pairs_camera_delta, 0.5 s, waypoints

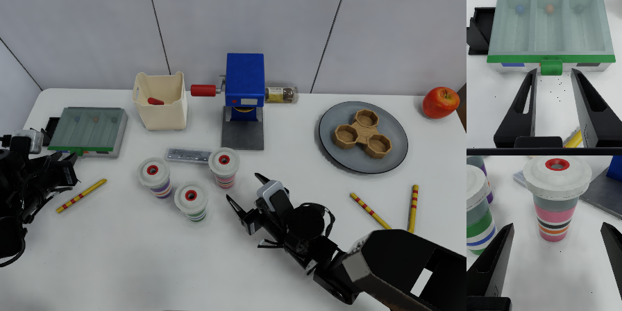R 23 68 623, -60 -56 57, 78 -54 30, 76. L -373 -1 660, 2 -49 87, 100 2 -1, 31. Camera 656, 0 -50 -86

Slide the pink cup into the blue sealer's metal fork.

R: position x=-34 y=-27 z=+49 rotation rx=-0.2 ry=+0.3 rz=-0.2 grip=+1 | L: position x=+61 y=-40 z=-42 rotation rx=+2.5 ry=+2.9 rz=+3.8 grip=-29
